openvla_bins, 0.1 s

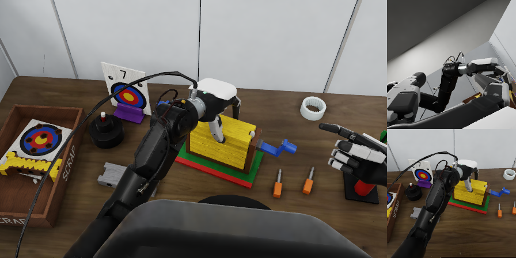R 286 14 720, -86 -41 -29, -11 -41 91, 73, tips -5 92 187, -4 184 182, -14 122 115, -33 124 111, -52 128 109. L 85 -6 854, 36 64 68, 50 -75 43, 57, tips 10 102 184, 8 178 179, 17 123 114, 36 124 110, 55 128 108. Camera 815, 0 -61 -79

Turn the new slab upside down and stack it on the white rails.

128 128 128 128 128 128 196 128 128 128 128 128 128 128 128 128 128 128 128 128 128 128 128 129 129 128 128 128 93 128 128 128 128 128 128 128 128 128 128 128 128 128 128 128
